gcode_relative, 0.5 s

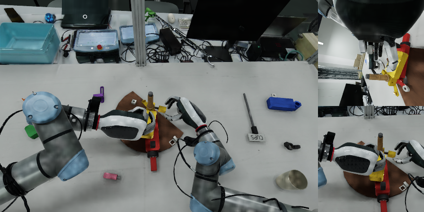R 599 -130 101, 21 94 -26, 98 -21 3, 49, tips -29 105 194, -30 168 195, -52 159 185, -19 106 114, -62 116 85. L 517 -13 193, 46 -23 -86, 45 89 0, 74, tips -66 -88 183, -63 -178 187, -84 -159 173, -37 -102 119, -79 -117 77. Camera 186 -29 844, 50 -7 -86, -6 -100 5

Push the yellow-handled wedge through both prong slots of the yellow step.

T1 G91 G1 X1.6 Y6.2 Z-1.3 A0.0 B0.0 C0.0 S56.5
T2 G91 G1 X0.0 Y0.0 Z0.0 A0.0 B0.0 C0.0 S80.0
